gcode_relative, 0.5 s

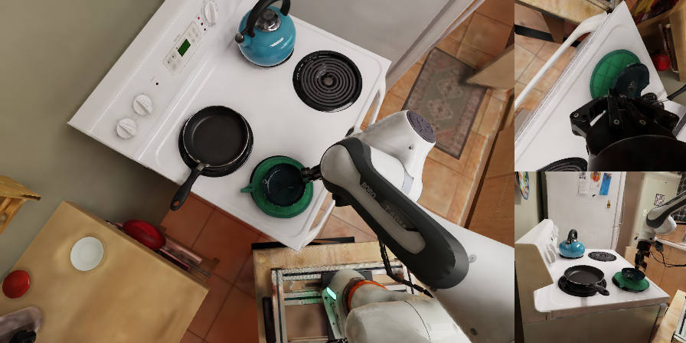R 349 147 61, -7 42 -90, -10 90 43, 7. Camera 225 300 749, 22 -2 -97, -6 -100 1

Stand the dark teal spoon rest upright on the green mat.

G91 G1 X-1.7 Y-0.2 Z-12.7 A-0.1 B-0.1 C-0.4 S0.2
